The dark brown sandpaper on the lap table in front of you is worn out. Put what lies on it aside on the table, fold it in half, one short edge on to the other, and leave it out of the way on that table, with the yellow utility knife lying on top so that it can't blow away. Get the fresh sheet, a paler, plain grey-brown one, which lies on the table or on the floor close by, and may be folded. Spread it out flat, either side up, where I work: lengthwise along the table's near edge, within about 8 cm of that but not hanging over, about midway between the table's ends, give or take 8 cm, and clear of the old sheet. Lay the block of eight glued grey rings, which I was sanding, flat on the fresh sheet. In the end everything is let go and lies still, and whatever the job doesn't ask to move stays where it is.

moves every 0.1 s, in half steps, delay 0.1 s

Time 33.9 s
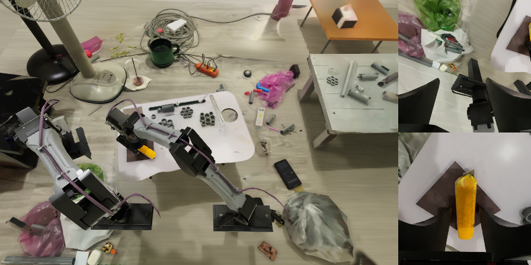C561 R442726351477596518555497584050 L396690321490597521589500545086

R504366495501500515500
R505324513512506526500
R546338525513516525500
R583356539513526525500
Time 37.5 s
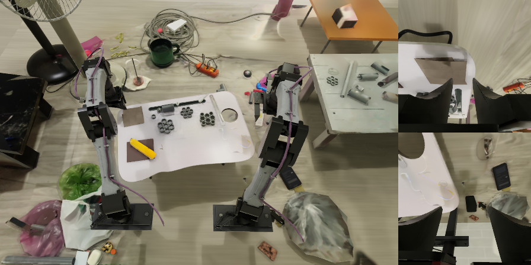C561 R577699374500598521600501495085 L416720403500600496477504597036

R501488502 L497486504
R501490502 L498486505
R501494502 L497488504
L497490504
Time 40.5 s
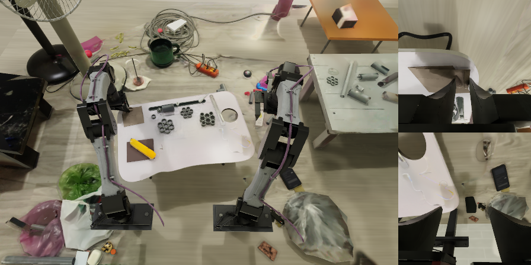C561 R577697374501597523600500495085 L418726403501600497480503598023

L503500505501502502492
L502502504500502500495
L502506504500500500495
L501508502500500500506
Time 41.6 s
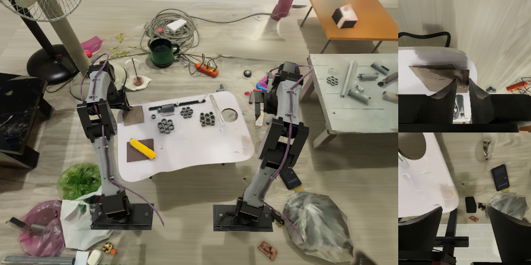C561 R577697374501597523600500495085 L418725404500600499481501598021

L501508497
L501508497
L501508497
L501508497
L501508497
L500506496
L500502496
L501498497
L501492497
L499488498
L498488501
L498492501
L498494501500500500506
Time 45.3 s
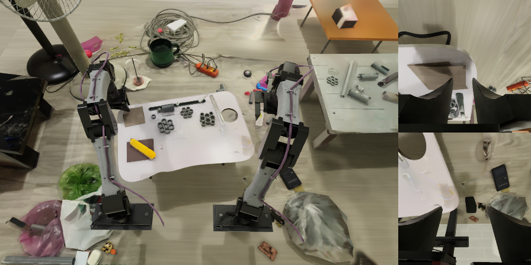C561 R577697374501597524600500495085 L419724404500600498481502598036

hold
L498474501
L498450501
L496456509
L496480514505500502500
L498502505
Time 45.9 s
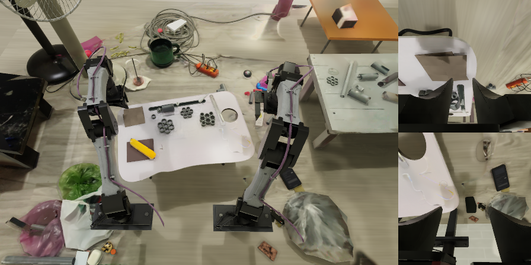C561 R577697374501597524600500495085 L419717404500600499481501598036

L499506503
L499506503
L497502504
L497502504
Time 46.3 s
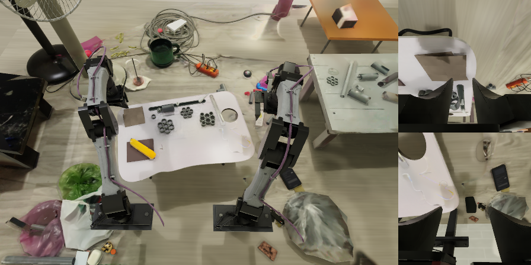C561 R577697374501597524600500495085 L419718404500600498481502598036

hold
hold
hold
hold
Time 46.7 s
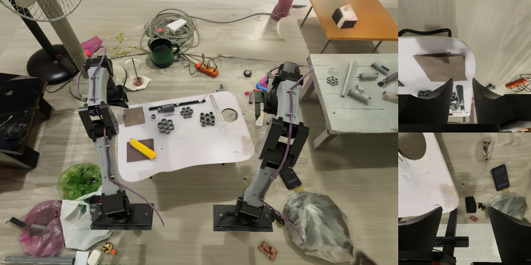C561 R577697374501597524600500495085 L419719404500600499481501598036

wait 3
L501524497500498500500
L503546496
L503550489
L502518492
L502502495503496501495
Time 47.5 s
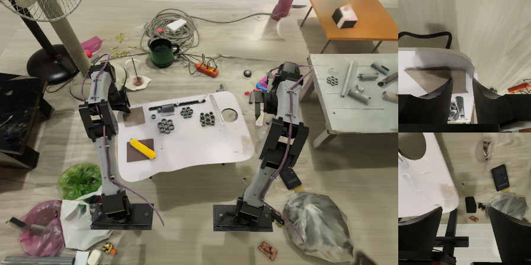C561 R577697374501597524600500495085 L419727404501600497481503598036

L502502495503496501495
L501502497501496502492
L501502497501496502492
L500502500501496502492
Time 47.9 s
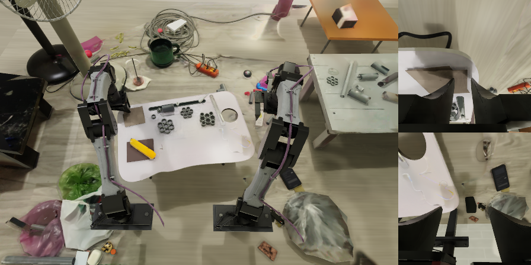C561 R577697374501597524600500495085 L419727403501600497481503598026

L500502500501496502492
L500502500501496502492
L500502500501496502492
L500502500501498502492
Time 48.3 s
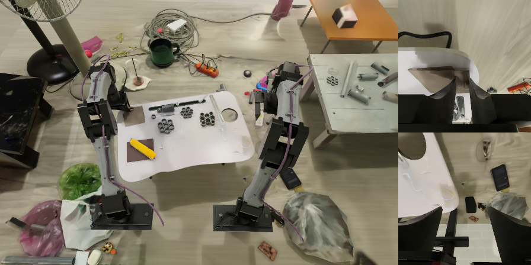C561 R577697374501597524600500495085 L419727403501600497481503598022

L500502500501498502495
L500502500500498500506
hold
hold
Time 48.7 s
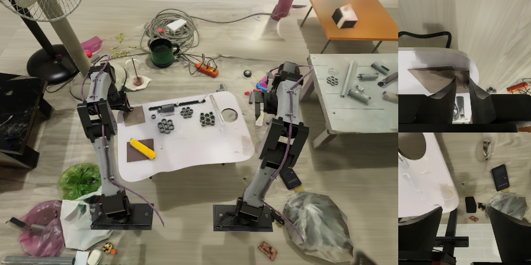C561 R577697374501597524600500495085 L419727403501600498480502598022

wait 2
L500498500
L500492500
L500488500
L500484500
L499484503
L499484503
L500484504
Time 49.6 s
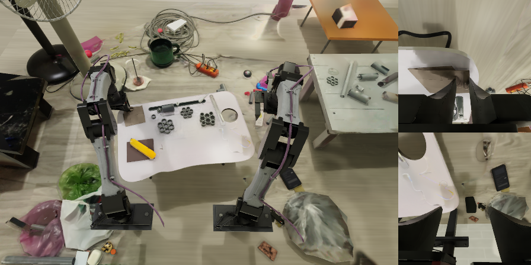C561 R577697374501597524600500495085 L419727403501600498479503598022

L499484503
L500484504
L500486504
L500490504
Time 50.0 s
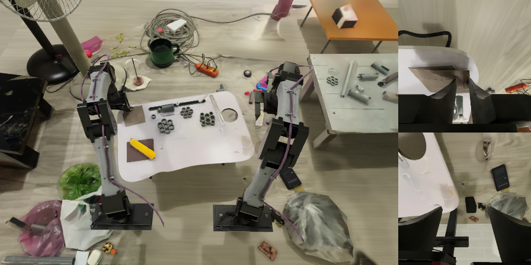C561 R577697374501597524600500495085 L419725403500600498478502598022

L501496502
hold
hold
hold
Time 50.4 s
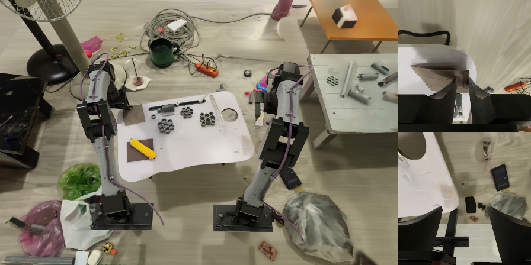C561 R577697374501597524600500495085 L419725404500600499478501598022

hold
L502502499500502500515
L502502499500502500515
L502502499500502500509
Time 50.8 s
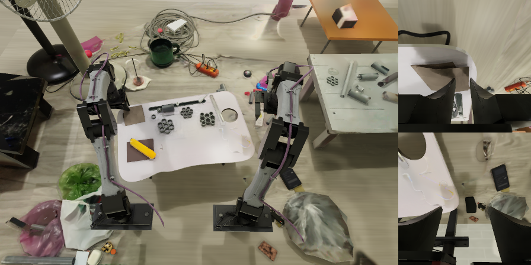C561 R577697374501597524600500495085 L419725404500600499479501598036

hold
hold
hold
L501474497
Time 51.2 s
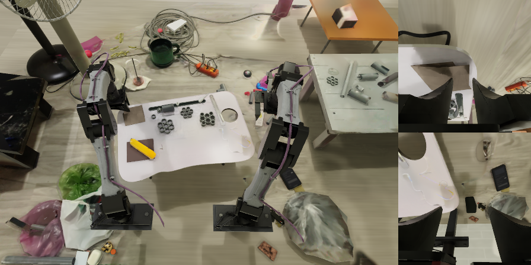C561 R577697374501597524600500495085 L419724403500600498480502598036

L501448497
L498450505
L498470513505500502500
L500496504
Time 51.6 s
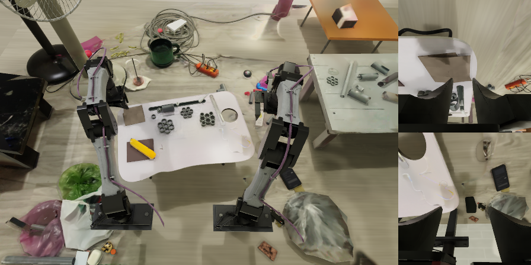C561 R577697374501597524600500495085 L419717404500600499480501598036

L501506502
hold
hold
L501496502
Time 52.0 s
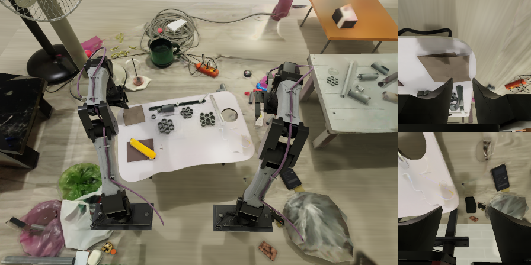C561 R577697374501597524600500495085 L419718404500600498480502598036

hold
hold
hold
hold
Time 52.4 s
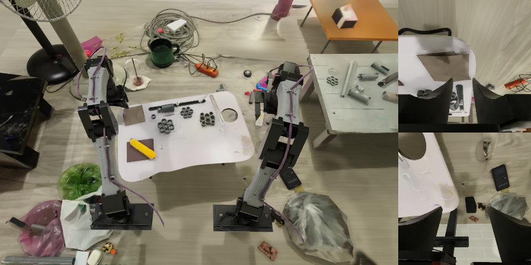C561 R577697374501597524600500495085 L419718404500600499480501598036

hold
L498526505500496500500
L497552511
L500564504
L502562495495496498500
L501542490495496498495
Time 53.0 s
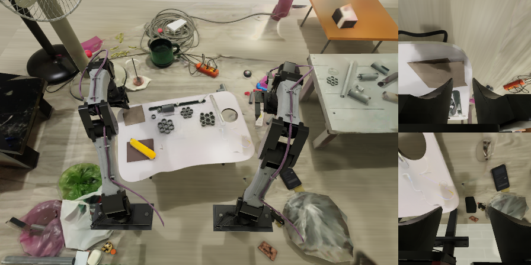C561 R577697374501597524600500495085 L418725406500600500480500598036

L501524490495496498495
L501510493497496499492
L502508495497496499492
L502508495497496499492
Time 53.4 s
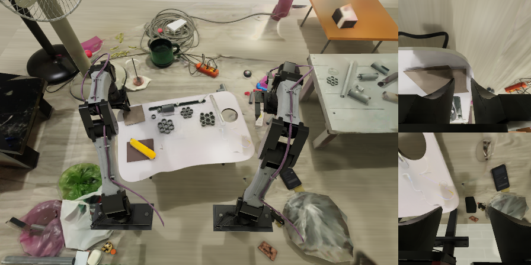C561 R577697374501597524600500495085 L419727405500600499480501598025

L500508496497496499492
L500508496497496499492
L500508496499496498492
L500508496497498499492
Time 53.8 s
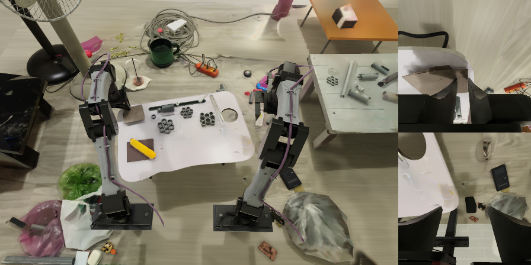C561 R577697374501597524600500495085 L419727406500600499478501598017

L501508493497498499493
L501508493497500499494
L501508490497500499495
L501508490495500498495
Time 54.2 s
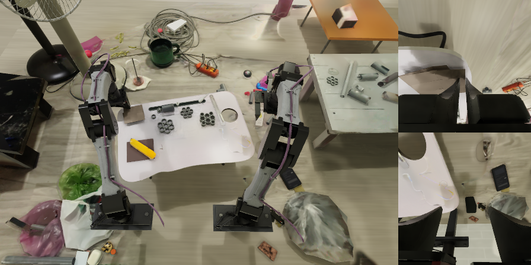C561 R577697374501597524600500495085 L418727406500600501478499597009

L501508490495500498495
L501508490495500498495
L501508493497502499495
L501506493497500499506
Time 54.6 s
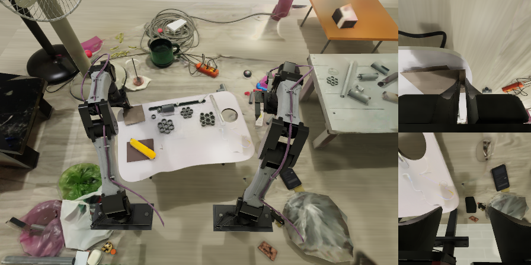C561 R577697374501597524600500495085 L419727406500600500477500597009

L501508493
L501506493
L501506493
L501506493
L501506493
L501506493
L501506493
L501506493
L501506493
L501506493
L501506493
L501506493
L505444479505502502490
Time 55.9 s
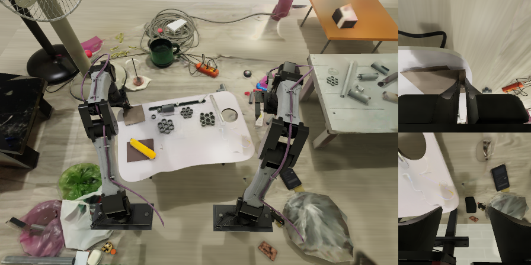C561 R577697374501597524600500495085 L419727406500600500477500597009

L507382467515502503492
L513354440515502503492
L516330437520502503492
L518316433523504504492
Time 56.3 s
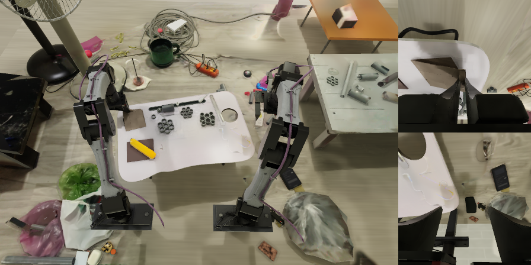C561 R577697374501597524600500495085 L421716394501600496477504597009

L521322429521506505492
L525332436526522506492
L527338442534540509492
L528342444538552511492
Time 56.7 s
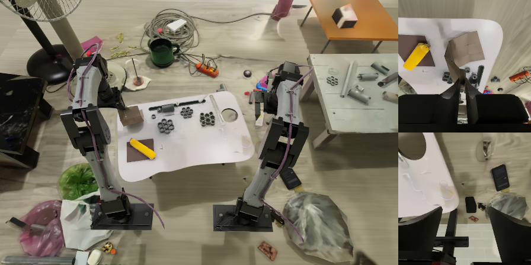C561 R577697374501597524600500495085 L425693382500600503484497599009

L531344440538558511492
L540362435534566513492
L549378430531574515492
L561410424523584517492
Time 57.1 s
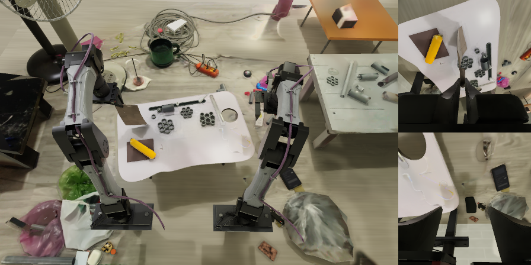C561 R577697374501597524600500495085 L431675372498599515514485598009

L566436416518590520492
L569460413512594523492
L568470411512594526492
L565472410512592526492
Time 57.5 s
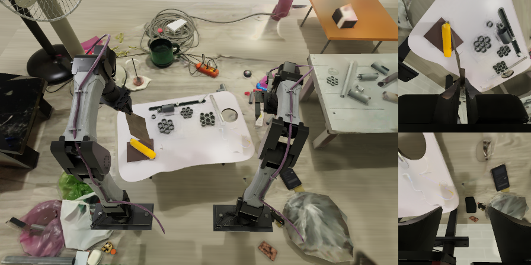C561 R577697374501597524600500495085 L444671358498599517558487581009

L561472412512592526492
L560474417511590524492
L559478420510588522492
L545480437510572518492
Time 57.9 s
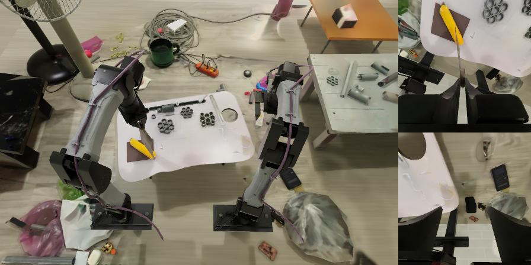C561 R577697374501597524600500495085 L457671344495599517590497543009

L532480451511558512492
L511478474513534507492
L500476487513518502492
L494474497513508500492
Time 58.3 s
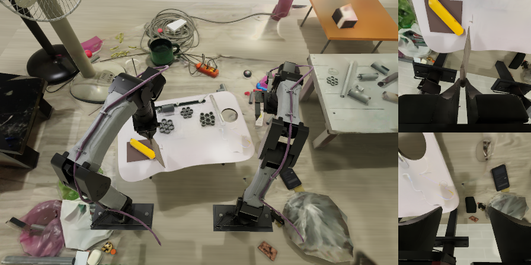C561 R577697374501597524600500495085 L462672338493598516598503521008

L495474498514506497492
L496474497514504497492
L496474497514504497492
L496478497511504496492
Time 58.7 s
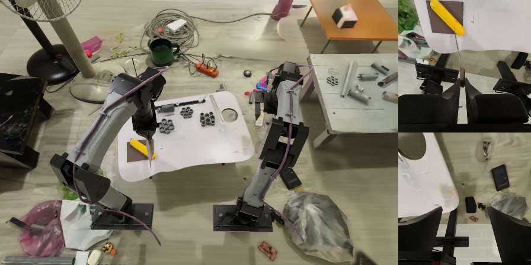C561 R577697374501597524600500495085 L461670337493598519598503520008

L498486501508502498492
L501494502
L502496504
L502496504
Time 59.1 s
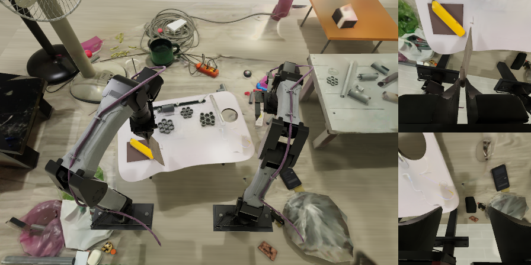C561 R577697374501597524600500495085 L461669336494597522598502519008

L502496504
L502498504
L504498503
L504498503
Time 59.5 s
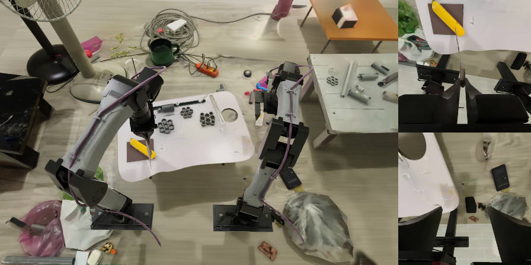C561 R577697374501597524600500495085 L461669336494597522598502519008

L502498504
L502498504
hold
hold
